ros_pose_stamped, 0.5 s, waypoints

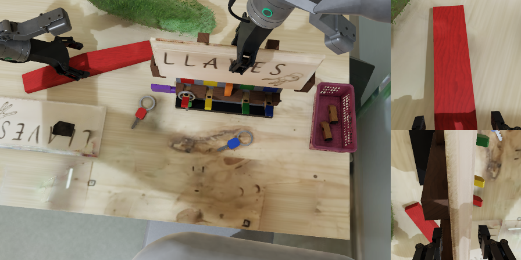R 432 33 277, -1 21 -98, -100 -6 0, 39. L 475 392 53, 29 -58 -76, -89 -45 1, 72. Camera 130 53 841, 27 5 -96, 17 -99 0
right_pose: {position: {x: 0.4317, y: 0.0327, z: 0.2766}, orientation: {x: -0.724, y: 0.682, z: 0.078, w: 0.073}}
right_gripper: {position: 0.0391}
left_pose: {position: {x: 0.4751, y: 0.3924, z: 0.0535}, orientation: {x: 0.801, y: -0.491, z: 0.290, w: 0.183}}
left_gripper: {position: 0.0717}

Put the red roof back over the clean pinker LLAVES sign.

right_pose: {position: {x: 0.4318, y: 0.0259, z: 0.3059}, orientation: {x: -0.724, y: 0.682, z: 0.079, w: 0.072}}
right_gripper: {position: 0.0402}
left_pose: {position: {x: 0.4800, y: 0.3878, z: 0.0239}, orientation: {x: 0.802, y: -0.489, z: 0.292, w: 0.179}}
left_gripper: {position: 0.0346}
